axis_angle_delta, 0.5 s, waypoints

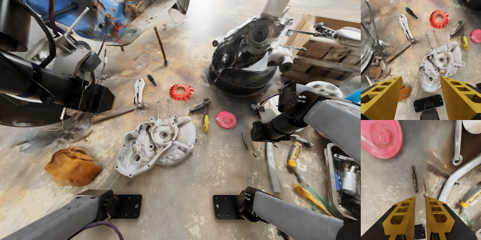R 233 -324 84, 11 -5 -99, -6 -100 4, 14. L 259 207 293, 45 -12 -89, -26 -97 0, 67. Camera 53 -19 531, 51 1 -86, 0 -100 -1

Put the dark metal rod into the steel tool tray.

right position: 1.2 1.1 -1.0; rotation: 0.30 -0.78 0.55 7.2; gripper: 1.4
left position: 0.0 0.0 0.0; gripper: 6.8
